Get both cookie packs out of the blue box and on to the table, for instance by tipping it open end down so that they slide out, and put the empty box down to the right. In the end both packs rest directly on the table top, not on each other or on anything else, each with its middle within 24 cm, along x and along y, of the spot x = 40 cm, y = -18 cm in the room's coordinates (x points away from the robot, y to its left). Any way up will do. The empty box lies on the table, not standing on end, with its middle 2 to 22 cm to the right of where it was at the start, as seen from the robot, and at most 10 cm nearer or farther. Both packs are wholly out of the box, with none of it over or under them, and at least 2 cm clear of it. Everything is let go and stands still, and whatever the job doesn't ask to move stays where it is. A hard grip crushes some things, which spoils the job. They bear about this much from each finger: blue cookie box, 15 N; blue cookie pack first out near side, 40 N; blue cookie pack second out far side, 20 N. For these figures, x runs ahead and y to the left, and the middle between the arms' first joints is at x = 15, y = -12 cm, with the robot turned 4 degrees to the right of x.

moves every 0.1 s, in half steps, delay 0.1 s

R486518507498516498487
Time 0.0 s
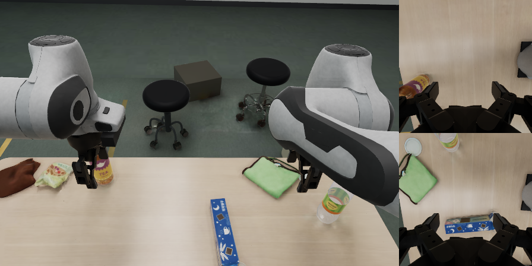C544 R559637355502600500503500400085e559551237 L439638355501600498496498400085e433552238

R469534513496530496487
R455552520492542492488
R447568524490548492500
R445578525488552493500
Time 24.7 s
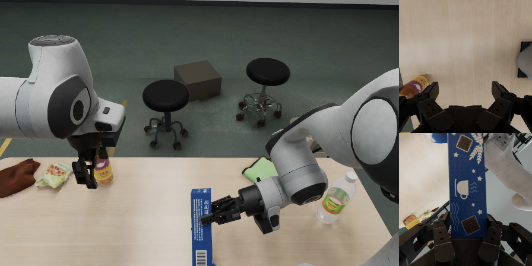C544 R502668344406523477502434425049e566549299 L439638355501600498496498400085e433552238

hold
hold
hold
hold
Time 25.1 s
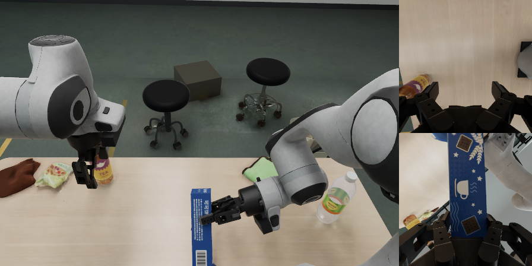C544 R502668344406523477502434425049e566549299 L439638355501600498496498400085e433552238

hold
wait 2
R501508528490500500500
R499514556480500499500
R500518582474500501500
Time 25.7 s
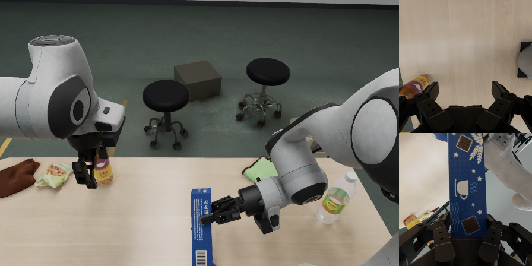C544 R502668345406524477501432426049e568550301 L439638355501600498496498400085e433552238

R499522600472498503500
R499524604476496503500
R497524600482496503500
R495524598488494503500
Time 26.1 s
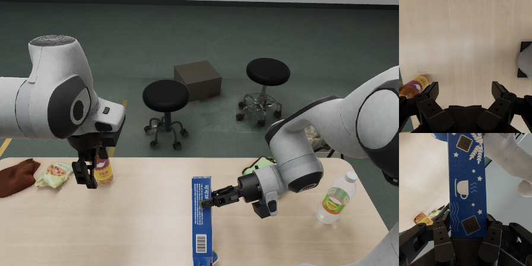C544 R502668359405521477499425433049e573554308 L439638355501600498496498400085e433552238

R496520596492492502500
R495518598494492500500
R495516602496492498500
R497516604496494498500
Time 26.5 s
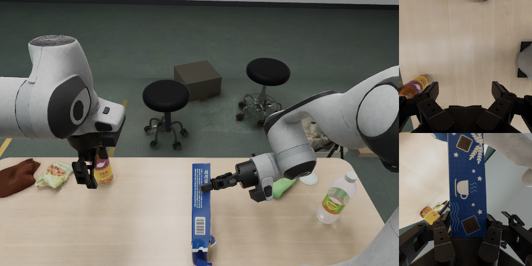C544 R502668372405519477501424435049e578560316 L439638355501600498496498400085e433552238

R497516604496494498500
R497512600494494498500
R498510590494492498500
R498508578494492498500
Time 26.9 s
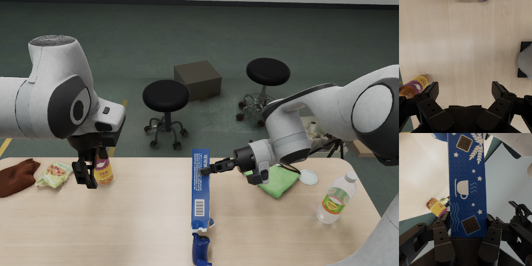C544 R501667385405519477500424435049e580565322 L439638355501600498496498400085e433552238

R499510554496492498500
R500510544496492498500
R500508536494492498500
R500506534494492498500
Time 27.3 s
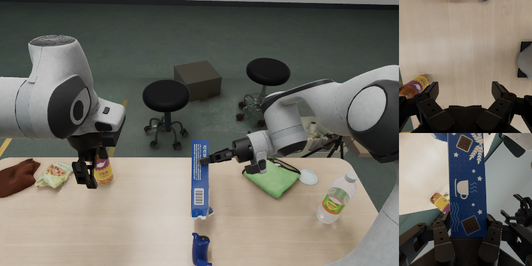C544 R501667392405519477500424435049e581568325 L439638355501600498496498400085e433552238

R501504532494492498500
R503506530496492498500
R503506528496492498500
R503508528496492498500
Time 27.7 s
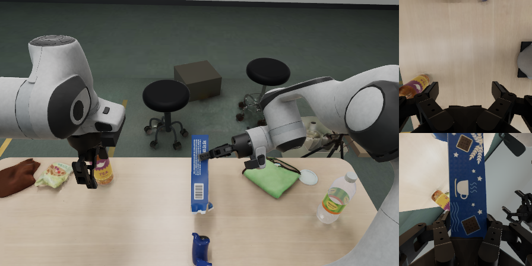C544 R501665395405519477500423436049e581569327 L439638355501600498496498400085e433552238

R503508526494492498500
R501510522494492498500
R501512516496492498500
R501512512496492498500
